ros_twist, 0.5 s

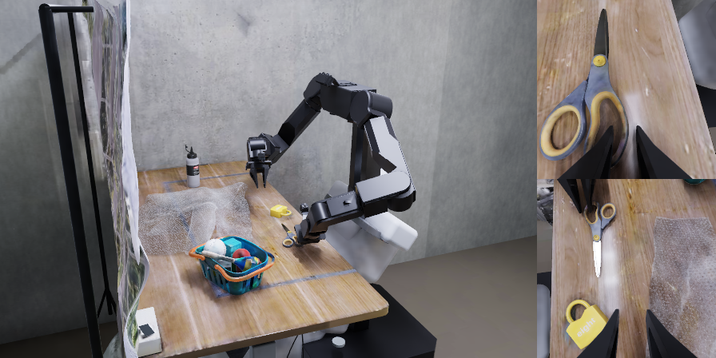R 367 11 151, 10 61 -79, 99 -16 0, 26. L 289 265 16, -6 -69 -72, -100 8 1, 22. Camera 947 1686 824, -32 -88 -34, -94 34 0

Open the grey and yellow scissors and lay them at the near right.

right_twist: {linear: {x: 0.000, y: 0.000, z: 0.000}, angular: {x: 0.00, y: 0.00, z: 0.00}}
right_gripper: {position: 0.026}
left_twist: {linear: {x: -0.001, y: 0.000, z: 0.001}, angular: {x: -0.01, y: 0.00, z: 0.00}}
left_gripper: {position: 0.022}
